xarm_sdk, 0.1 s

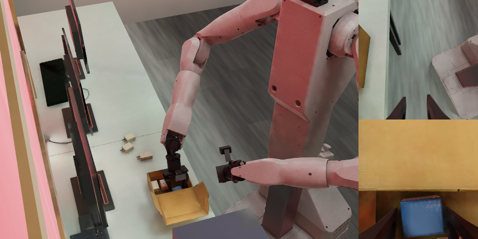R 530 -181 20, 18 41 -89, 92 -39 0, 54. L 387 -53 132, -28 -60 -75, -91 41 1, 23. Base. Head -44 60. Camera 1360 851 1548, -48 -59 -65, -78 63 0
right.set_servo_cartesian([530.4, -181.2, 19.9, 179.7, -26.8, 67.1])
right.set_gripper_position(513)
left.set_servo_cartesian([386.9, -52.7, 131.7, 179.5, -41.3, -114.1])
left.set_gripper_position(217)
base.move(0.0, 0.0, 0.0)
head.move(-43.8, 59.6)

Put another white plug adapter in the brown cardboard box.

right.set_servo_cartesian([530.2, -179.3, 20.9, 179.7, -27.0, 67.3])
right.set_gripper_position(509)
left.set_servo_cartesian([386.8, -52.6, 131.5, 179.4, -41.3, -114.1])
left.set_gripper_position(228)
